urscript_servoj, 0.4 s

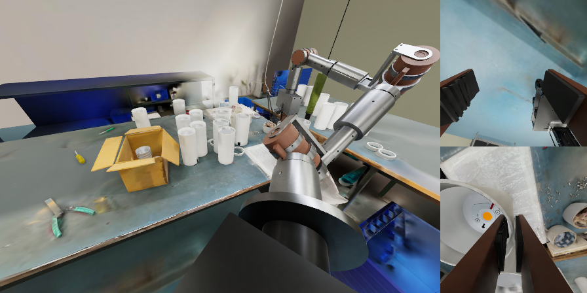R joints 133 46 -130 -85 123 105 -60, 261 -813 182, -1 -1 -100, 64 -77 0, 8. L joints -118 -65 105 -115 -40 130 -44, 579 454 -47, 2 1 -100, 0 -100 -1, 72. Torso joints 310. Base. Head -54 34. Camera 116 -59 514, 48 -67 -57, -81 -58 0
servoj([2.3220, 0.8058, -2.2630, -1.4780, 2.1428, 1.8402, -1.0429]) # right
rq_move(228) # right
servoj([-2.0639, -1.1395, 1.8386, -2.0087, -0.7006, 2.2701, -0.7704]) # left
rq_move(0) # left
set_torso([0.310])
set_base([0.000, 0.000, 0.0000])
set_head([-0.9505, 0.5996])

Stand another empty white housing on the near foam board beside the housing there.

servoj([2.3300, 0.8051, -2.2706, -1.4851, 2.1384, 1.8349, -1.0408]) # right
rq_move(255) # right
set_base([0.000, 0.000, 0.0004])
set_head([-0.9490, 0.5998])
